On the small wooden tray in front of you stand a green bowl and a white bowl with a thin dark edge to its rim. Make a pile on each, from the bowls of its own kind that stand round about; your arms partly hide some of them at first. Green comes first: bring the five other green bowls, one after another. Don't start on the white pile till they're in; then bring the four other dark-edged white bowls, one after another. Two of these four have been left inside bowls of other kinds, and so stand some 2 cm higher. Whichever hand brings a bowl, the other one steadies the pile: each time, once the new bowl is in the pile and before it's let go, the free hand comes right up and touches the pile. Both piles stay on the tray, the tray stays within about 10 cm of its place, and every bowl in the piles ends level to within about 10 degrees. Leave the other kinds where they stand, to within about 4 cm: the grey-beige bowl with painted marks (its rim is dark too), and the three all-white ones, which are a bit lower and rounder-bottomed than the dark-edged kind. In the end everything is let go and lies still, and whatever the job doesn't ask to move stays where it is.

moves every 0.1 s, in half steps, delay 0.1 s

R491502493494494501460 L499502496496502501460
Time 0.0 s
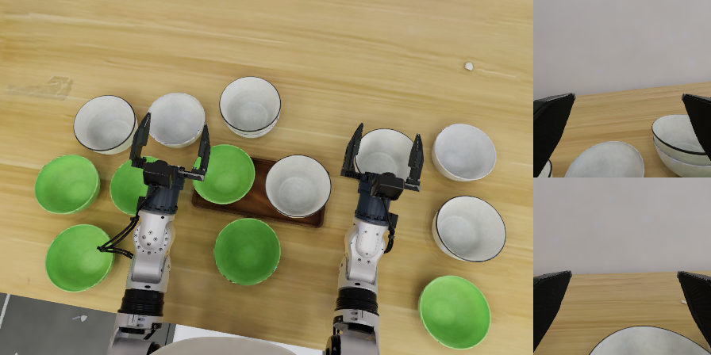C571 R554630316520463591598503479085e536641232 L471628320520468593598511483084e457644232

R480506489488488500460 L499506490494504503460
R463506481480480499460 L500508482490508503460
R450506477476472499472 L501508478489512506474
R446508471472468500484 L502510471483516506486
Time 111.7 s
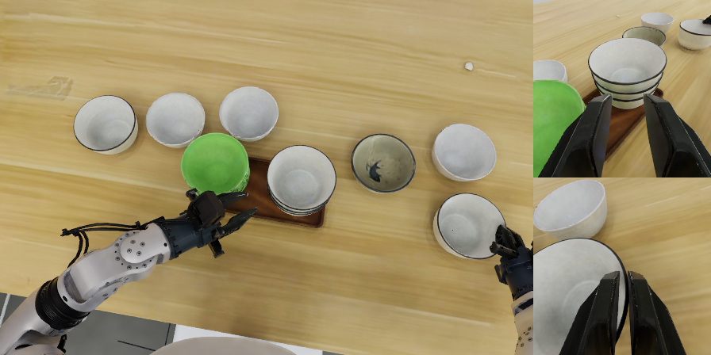C571 R607657282518553583593519468006e571620209 L500638289580536549552499415024e428628241

R496492499
R496478499
R498448498
R502418502
R503428508508500499495
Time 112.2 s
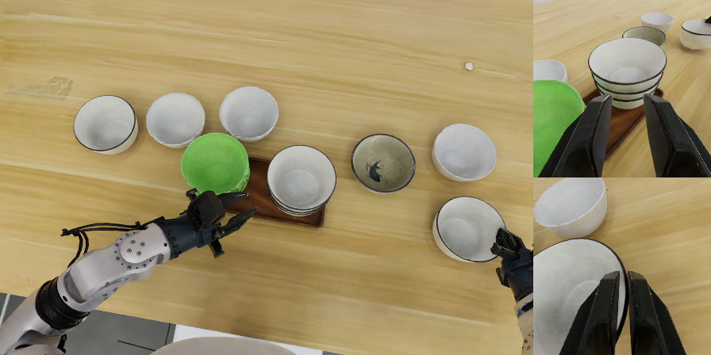C571 R606655280517557580592519466006e572618208 L500638289580536549552499415024e428628241

R500452512510498499495
R501476508508500499495
R503480506506500497495
R503478508506500497495
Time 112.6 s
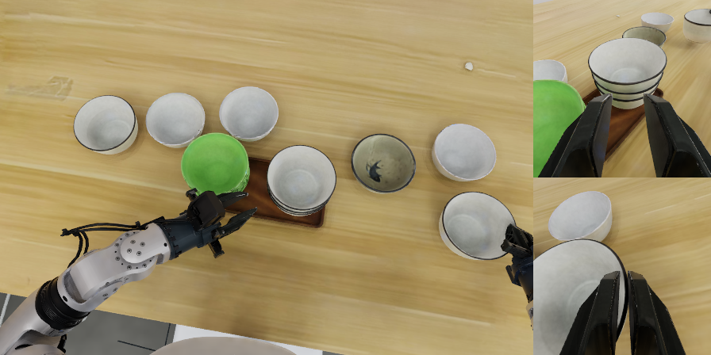C571 R606649281517557581593519467006e573616207 L500638289580536549552499415024e428628241

R505480507506500499495
R505484505
R503488504
R503490504
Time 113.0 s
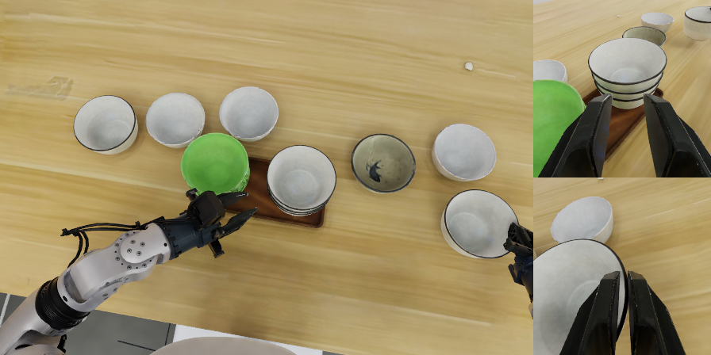C571 R607648281517555581592519467006e573615207 L500638289580536549552499415024e428628241

R501494504
hold
hold
hold
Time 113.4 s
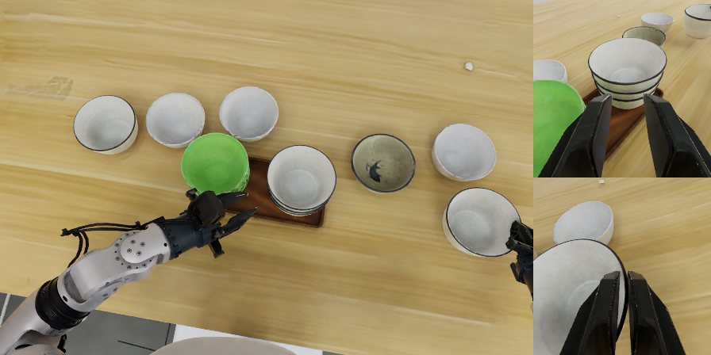C571 R607647281518554582593519467006e573615207 L500638289580536549552499415024e428628241

hold
R479494507500494500495
R458486516500488500495
R435480523500482500495
R429476526500482502495
R423476527500480502495
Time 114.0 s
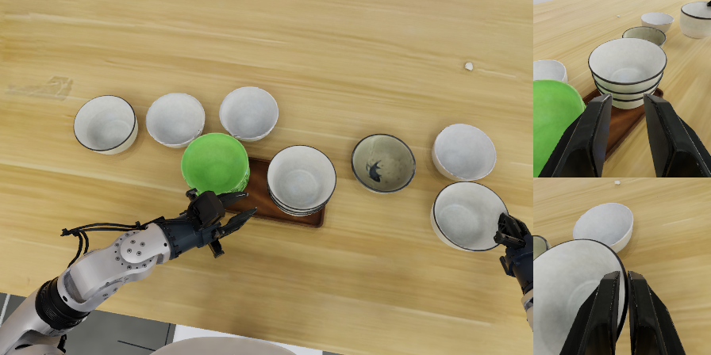C571 R599644285511554584595520475006e573615207 L500638289580536549552499415024e428628241

R450484515500486502495
R448484517500486500495
R442482520498486500495
R425476527500480502495
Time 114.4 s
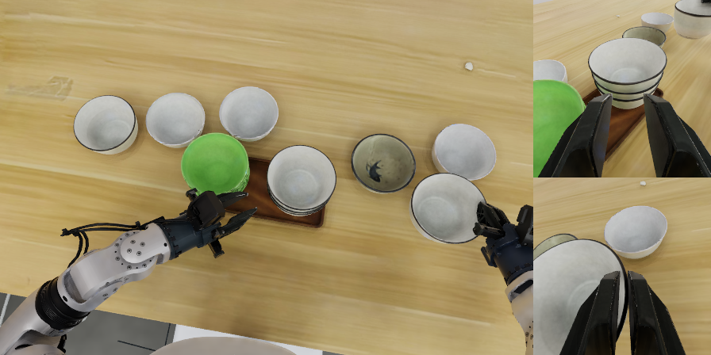C571 R589640289503553585597520484006e573614208 L500638289580536549552499415024e428628241

R444488518498484502495
R444490516498486502495
R438488519498484500495
R423480525498480502495
